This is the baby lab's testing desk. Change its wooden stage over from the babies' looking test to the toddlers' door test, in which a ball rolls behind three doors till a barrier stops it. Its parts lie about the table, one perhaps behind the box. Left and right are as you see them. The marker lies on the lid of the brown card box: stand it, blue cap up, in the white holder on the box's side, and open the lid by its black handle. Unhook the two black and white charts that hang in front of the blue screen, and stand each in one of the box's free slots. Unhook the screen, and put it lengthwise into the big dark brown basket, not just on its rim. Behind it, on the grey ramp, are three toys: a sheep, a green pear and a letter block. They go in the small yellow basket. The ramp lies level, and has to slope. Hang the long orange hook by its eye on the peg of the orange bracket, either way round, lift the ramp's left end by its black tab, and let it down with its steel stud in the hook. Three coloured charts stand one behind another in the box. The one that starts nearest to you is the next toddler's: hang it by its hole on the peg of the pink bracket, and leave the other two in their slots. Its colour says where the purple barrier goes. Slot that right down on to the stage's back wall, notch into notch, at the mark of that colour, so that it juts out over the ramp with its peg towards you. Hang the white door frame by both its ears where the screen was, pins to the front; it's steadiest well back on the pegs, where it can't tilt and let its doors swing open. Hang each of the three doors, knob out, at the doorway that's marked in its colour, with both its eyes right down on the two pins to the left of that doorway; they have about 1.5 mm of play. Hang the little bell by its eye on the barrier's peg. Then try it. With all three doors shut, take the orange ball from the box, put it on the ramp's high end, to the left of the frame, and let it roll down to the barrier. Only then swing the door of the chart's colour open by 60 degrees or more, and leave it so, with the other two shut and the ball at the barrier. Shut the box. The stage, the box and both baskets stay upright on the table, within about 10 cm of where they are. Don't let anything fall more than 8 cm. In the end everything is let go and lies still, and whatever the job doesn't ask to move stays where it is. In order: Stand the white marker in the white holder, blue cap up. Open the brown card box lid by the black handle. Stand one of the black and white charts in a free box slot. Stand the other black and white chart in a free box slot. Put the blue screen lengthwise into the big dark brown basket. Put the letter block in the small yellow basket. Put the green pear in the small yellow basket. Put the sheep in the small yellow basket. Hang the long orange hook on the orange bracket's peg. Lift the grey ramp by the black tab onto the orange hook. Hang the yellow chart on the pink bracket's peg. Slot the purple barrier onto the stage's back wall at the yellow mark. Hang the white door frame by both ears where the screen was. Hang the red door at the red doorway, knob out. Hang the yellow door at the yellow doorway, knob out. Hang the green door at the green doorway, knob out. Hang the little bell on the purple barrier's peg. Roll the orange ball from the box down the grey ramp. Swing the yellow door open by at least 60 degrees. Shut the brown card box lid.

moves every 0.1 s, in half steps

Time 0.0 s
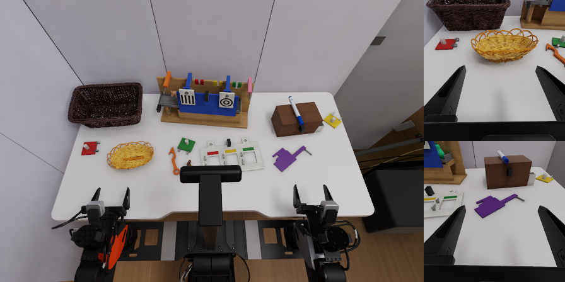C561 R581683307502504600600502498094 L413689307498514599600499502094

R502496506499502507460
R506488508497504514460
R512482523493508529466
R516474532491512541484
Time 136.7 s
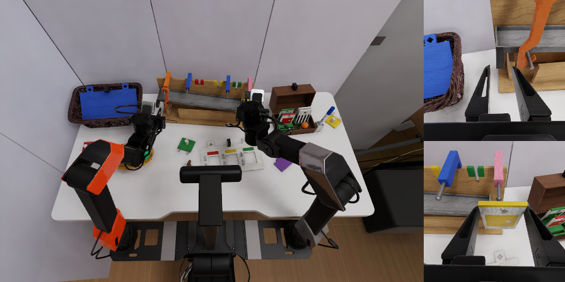C561 R534660377509534594600499491056 L443679387506525597599511491028

R497504514496500502490
R495506515
R497504514
R500506515
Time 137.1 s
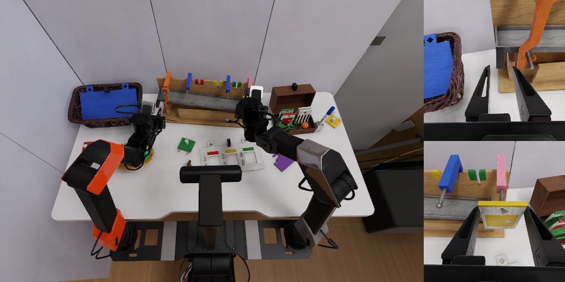C561 R533660381508535593600501491056 L443679387506525597599511491028

R501504519
R502504521
R502504521
R501504519
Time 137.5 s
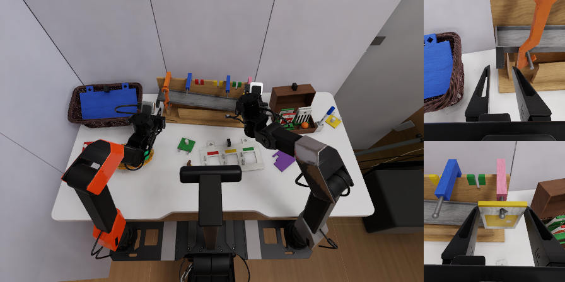C561 R533661385508535593600501491056 L443679387506525597599511491028

R500508511
R500512504
R500510500
R502506499
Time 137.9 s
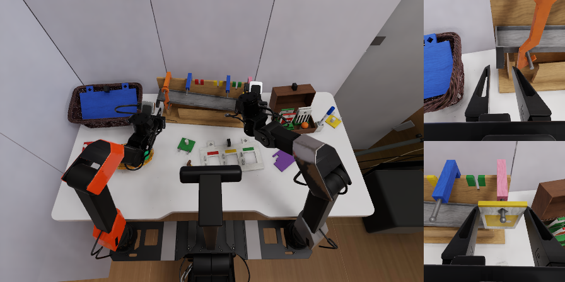C561 R533661386508535593600501491056 L443679387506525597599511491028

hold
hold
hold
hold
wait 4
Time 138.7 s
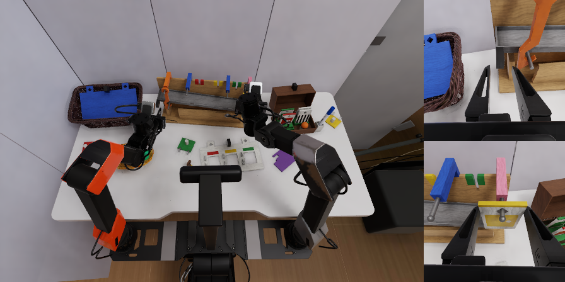C561 R534662386509535593600500491056 L443679387506525597599511491028

R500500500500500500514
R500500500500500500512
R500500500500500500509
hold
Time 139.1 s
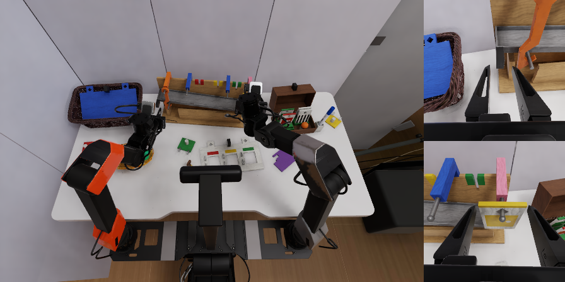C561 R534662386509535593600500491066 L443679387506525597599511491028

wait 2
R499492487
R497486473
R498482460
R495480452
R508494451494502507480
